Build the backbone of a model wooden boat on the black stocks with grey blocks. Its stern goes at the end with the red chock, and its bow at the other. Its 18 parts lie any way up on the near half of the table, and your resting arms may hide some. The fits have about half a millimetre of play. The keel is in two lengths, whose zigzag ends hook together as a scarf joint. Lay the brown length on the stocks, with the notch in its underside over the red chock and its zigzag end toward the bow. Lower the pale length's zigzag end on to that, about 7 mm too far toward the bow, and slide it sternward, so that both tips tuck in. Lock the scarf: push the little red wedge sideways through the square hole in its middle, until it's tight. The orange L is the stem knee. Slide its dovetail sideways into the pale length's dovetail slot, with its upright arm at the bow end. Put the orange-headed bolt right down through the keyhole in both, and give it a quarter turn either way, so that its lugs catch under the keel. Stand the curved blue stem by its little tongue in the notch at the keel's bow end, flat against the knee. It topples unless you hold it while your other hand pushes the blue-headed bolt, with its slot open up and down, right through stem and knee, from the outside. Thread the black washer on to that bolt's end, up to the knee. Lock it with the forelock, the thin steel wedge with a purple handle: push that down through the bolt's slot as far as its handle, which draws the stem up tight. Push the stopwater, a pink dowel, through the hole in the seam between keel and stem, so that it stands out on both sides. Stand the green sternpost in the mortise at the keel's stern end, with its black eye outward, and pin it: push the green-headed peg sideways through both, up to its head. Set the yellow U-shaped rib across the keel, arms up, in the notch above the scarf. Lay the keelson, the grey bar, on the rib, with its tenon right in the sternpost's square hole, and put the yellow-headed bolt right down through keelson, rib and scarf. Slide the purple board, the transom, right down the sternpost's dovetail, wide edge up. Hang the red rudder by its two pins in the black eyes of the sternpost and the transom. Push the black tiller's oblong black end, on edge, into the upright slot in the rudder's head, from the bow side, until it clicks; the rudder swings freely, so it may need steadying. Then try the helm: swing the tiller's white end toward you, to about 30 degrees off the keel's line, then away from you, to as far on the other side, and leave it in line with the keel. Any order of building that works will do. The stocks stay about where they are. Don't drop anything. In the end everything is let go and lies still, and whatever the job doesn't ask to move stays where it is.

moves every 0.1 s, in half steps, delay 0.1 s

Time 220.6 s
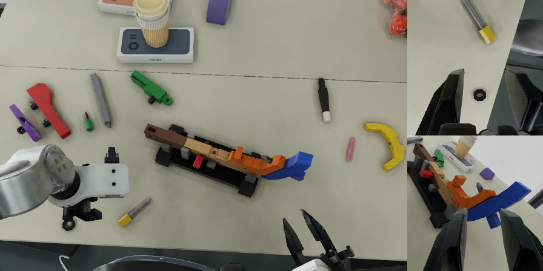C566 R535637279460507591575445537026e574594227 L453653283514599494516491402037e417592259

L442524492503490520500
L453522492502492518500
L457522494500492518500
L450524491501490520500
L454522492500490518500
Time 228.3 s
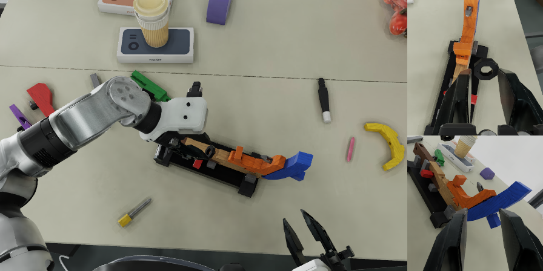C566 R535637279460507591575445537026e574594227 L506635305575564482480497402022e437609283

L553508517499514476490
L550508511499514478490
L538510509499512480490
L531508504500510484490
L526508500498510486490
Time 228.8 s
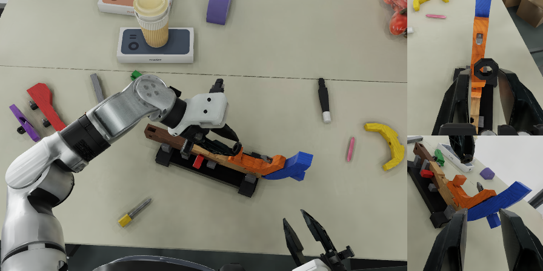C566 R535637279460507591575445537026e574594227 L516639306582551473471497404022e446615285

L520504499501508490490
L516502498501508490490
L516500498501508492490
L516500498499508492490
L516502498499508492490
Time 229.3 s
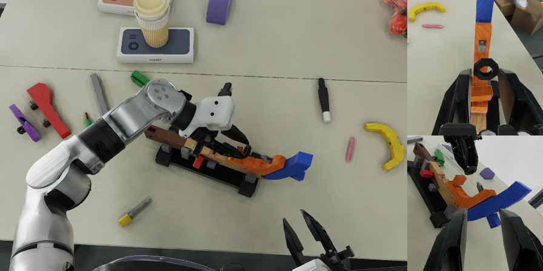C566 R535637279460507591575445537026e574594227 L520641306584545469467497406022e450618286

L510498501501506494490
L508496499501504496490
L508494497501504496490
L507492495501506496490
L505492495501504496490
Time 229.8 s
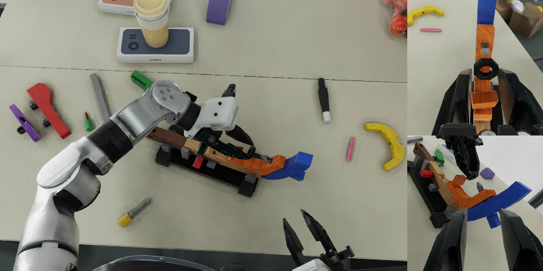C566 R535637279460507591575445537026e574594227 L522642306584542467465497406022e453619286

L502492498
L502492498
L504490497
L504490497
L502490500
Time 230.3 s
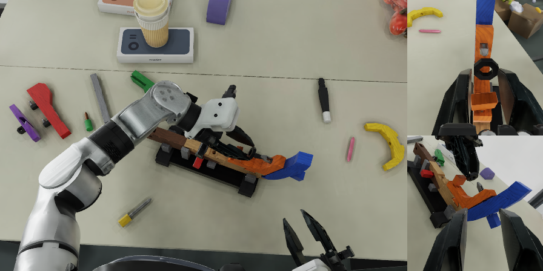C566 R535637279460507591575445537026e574594227 L522642306584542466464498407022e453619286

L502492500
L502494502
L500494500
L500496500
hold
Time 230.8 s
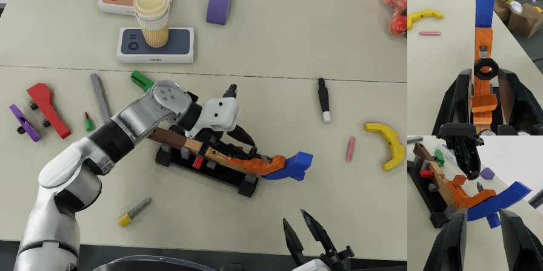C566 R535637279460507591575445537026e574594227 L522641306584542467464499407022e453619286

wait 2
L504500499
L508500497
L510500499
L508500499
L510502499
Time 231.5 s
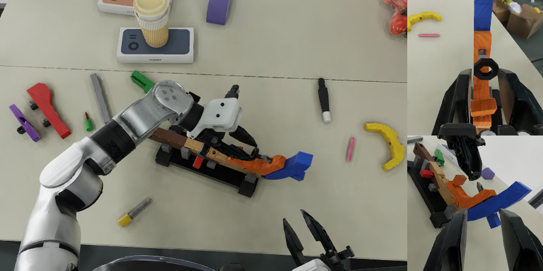C566 R535637279460507591575445537026e574594227 L523641305584541465463499407022e454619286

L508504499
L510506499
L510506499
L512508498
L512510498
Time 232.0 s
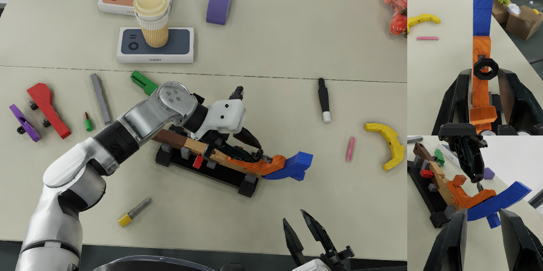C566 R535637279460507591575445537026e574594227 L525641304585540465463498407022e455619286

L516512496
L516512498
L516512498
L516512498
L518510498
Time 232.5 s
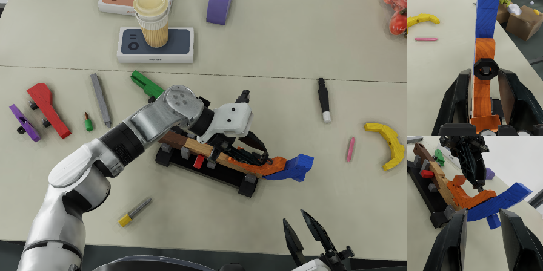C566 R535637279460507591575445537026e574594227 L528642303584541465463498407022e457620286

L512508498
L510508501
L510506501
L508506499
L504504501
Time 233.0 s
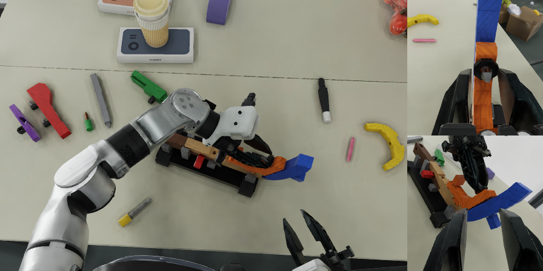C566 R535637279460507591575445537026e574594227 L530643303584541465463497407022e458620286

L502504502
L502504502
L502504502
L502504502
hold
hold
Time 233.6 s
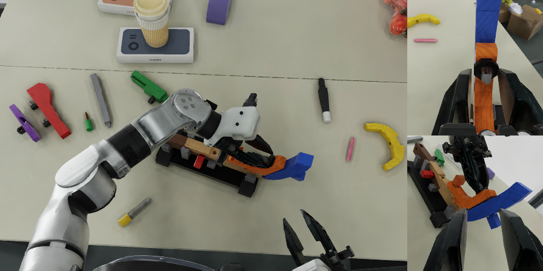C566 R535637279460507591575445537026e574594227 L530643303584541466463499407022e458620286

hold
hold
R502502502496504503500 L498500500500500500514
R505504505495508505500 L498500500500500500511
R511512519493516507500 L498500500500500500508
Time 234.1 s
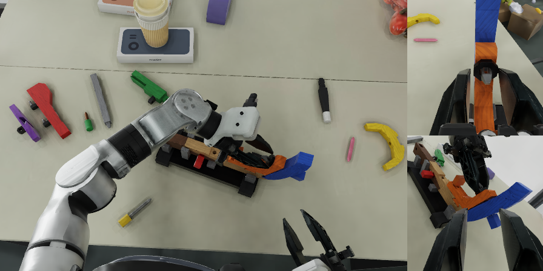C566 R535637279461508592575446537026e574595227 L530644303584541466463499407032e458620286

R516520530491522509500
R532528538489530512500 L486494504
R546534538488536512500 L473490510
R565536531486538514500 L463484513
R574536524486540514500 L463478509500504500500
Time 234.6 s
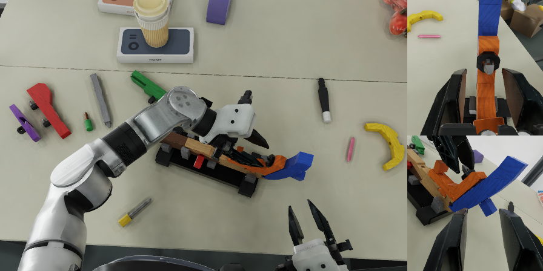C566 R542644285480513597586455524026e575600226 L526643305584543468465499406032e456619286

R583534517488540516500 L467474507510510501500
R582532511488542518500 L470474502519516503500
R587532502489540520500 L475472497529522506500
R586532494489540520500 L473474496534522509500
R560520494494528513500 L483484494523516507500
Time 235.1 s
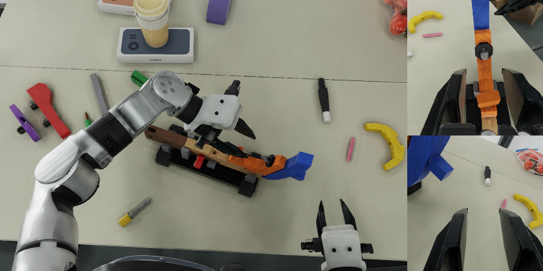C566 R559651287507521598595468501026e575603226 L520637307580551467455512411032e453615287

R559518490496528513500 L485486492523516507500
R567522485496530515500 L484484490527520508500
R559520486496526513500 L485484492525518509500
R560518482496528513500 L485484492525516509500
R567520477496530515500 L485484492527518508500
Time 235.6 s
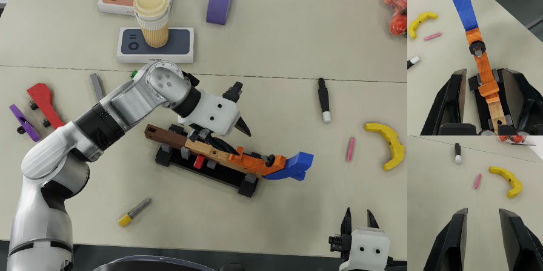C566 R570655284523526594596477483026e575604224 L517634306573561469445525421032e450610288

R560518478496526513500 L485486494523516507500
R561516473498528512500 L487486494525516507500
R566518469498530514500 L485484494527516508500
R561516471498528512500 L487484494523514509500
R562514465499528510500 L487484494523516509500
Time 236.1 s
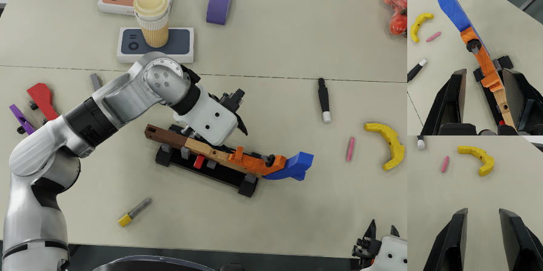C566 R583659278539532586592486464026e574605223 L515630305566570474434537434032e448606288

R565516457500530512500 L485484494527516508500
R559514460499526510500 L485484496525514507500e490468499
R558510454501528510500 L485484494525516509500e490466497
R559510443501530510500 L487482494527518508500
R550508453501524508500 L493486493521514505500
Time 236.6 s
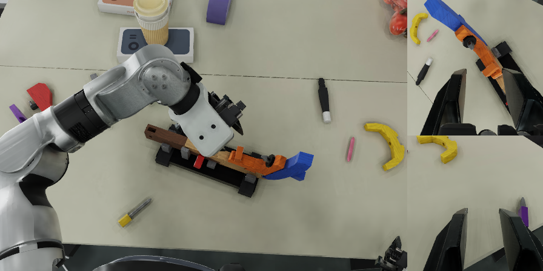C566 R594662269551537578584495447026e574605221 L512626303558579480424544452032e446600288

R543508464501522506500 L487484496527514506500
R539508472501522506500 L483480496531516508500
R531508479501520506500 L479474497538520511500
R524506487503516504500e496506486 L479474495538522511500
R515506494500510502500e496506486 L477474497538522511500
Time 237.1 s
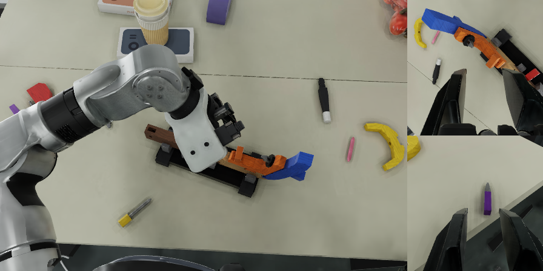C566 R600664264560539570576500435026e574606220 L509622302552585492416549474032e445595287

R512504500502508500500 L477474497536520509500e484464488
R511496507 L484480500525512507500e486468488
R508498501 L484488500519508505500
R506498499 L488494500513508504500
R506498499 L486488502514508502500
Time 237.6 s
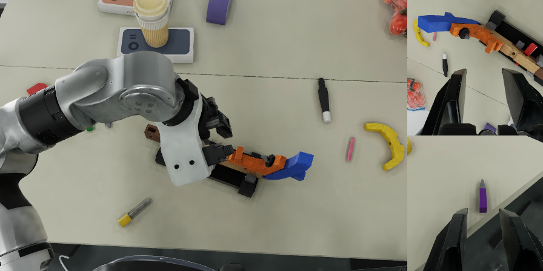C566 R601665263562540568574502432026e573607218 L505618300547588504412547495032e442589285

R506498499 L488488504512506502500
R504498499 L486488504512504502500
L490488503510502501500e491480491
L491490505508500501500e492480489
L493496505504500501500
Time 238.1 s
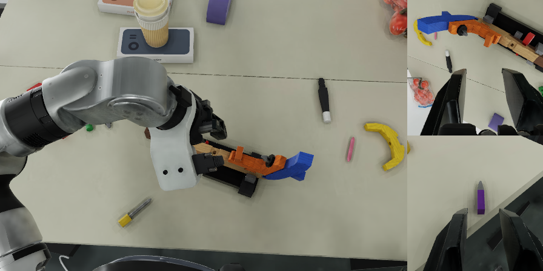C566 R602665263562539568573501432026e573607218 L503615301545589511411545505032e440587284

L494500501
L496496503
L499496504
L499496504
L499498504
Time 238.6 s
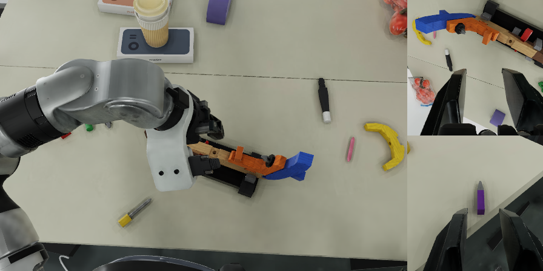C566 R602665263562539568573501432026e573607218 L503615300544589511410544506032e440585283

L499498504
L499498504
hold
hold
hold
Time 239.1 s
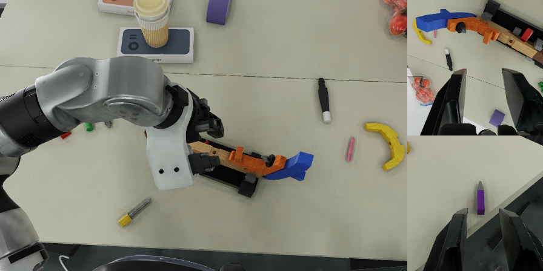C566 R602665263562539568573501432026e573607218 L503615301545589511411545505032e440586283

hold
R505506505
R507514509
R510522511
R511524509
R509516505
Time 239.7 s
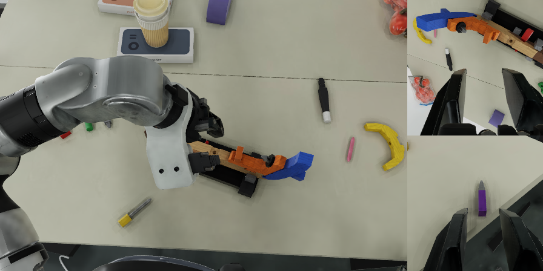C566 R603668265562539568574501432026e573609218 L503615301545589511411545505032e440586283

R507512505
R507512505
R507514507e493518491
R509516507e492518489
R508512511
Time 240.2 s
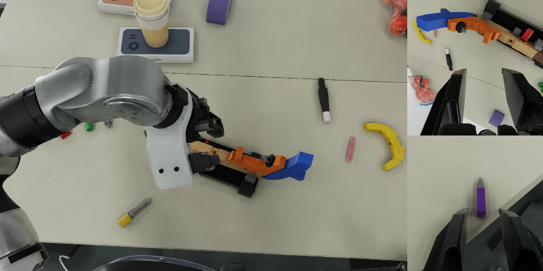C566 R605671265563540567572501431026e572612218 L503615301545589511411545505032e440586283

R504506514
R501504510
R499502506
R499502504
R496502503500498500473
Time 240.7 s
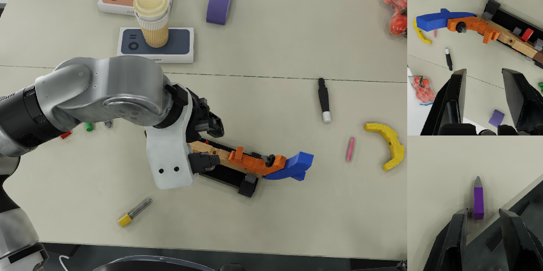C566 R606672267563539567573500432026e571614217 L503615301545589511411545505032e440586283

R496502503500498500473
R496502503500498500486
R498502502500500500492
R498500502500500500492
R498500500500500500492
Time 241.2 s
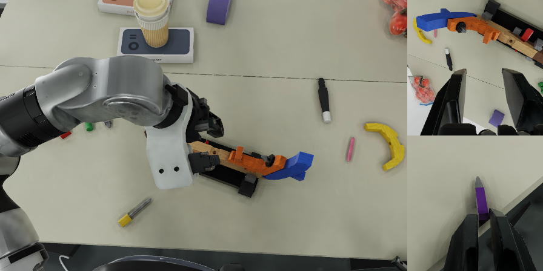C566 R605672267563539568573500432008e572614217 L503615301545589511411545505032e440586283

hold
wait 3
R500486498 L508514503502500500491
R497472496 L517526504502500500491
R489454495503494506492 L519532505502500500494
R483444496510492511492 L517530506
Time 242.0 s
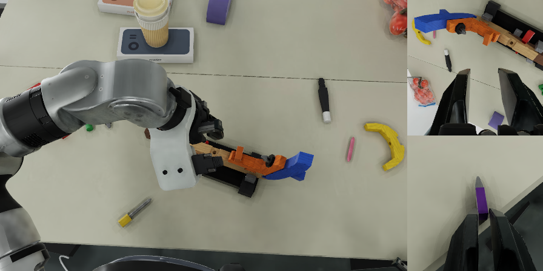C566 R604668266561540568575499434008e572609217 L504618301545589510411545504024e440587284

R465440493515488518492 L511518505
R449440493517486524492 L506508501
R457452498517490520492e497454492 L504504499
R452456501517490520492e495464493 L504502499
R442454504519486522492
